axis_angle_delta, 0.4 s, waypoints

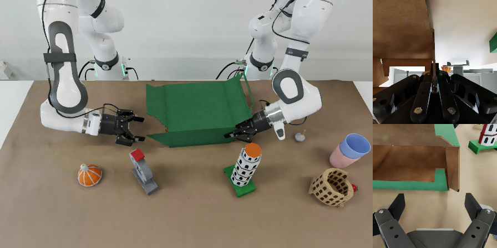R 508 -165 89, -10 91 -40, 99 11 1, 87. L 520 154 68, 8 -84 -54, 100 9 0, 4. Camera 1045 -31 878, -58 3 -81, 2 100 2

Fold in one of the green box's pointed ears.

right position: 1.3 1.0 -0.9; rotation: 0.65 0.73 -0.20 1.1; gripper: 8.7
left position: -0.8 0.6 -1.6; rotation: 0.96 -0.19 0.21 2.1; gripper: 0.0
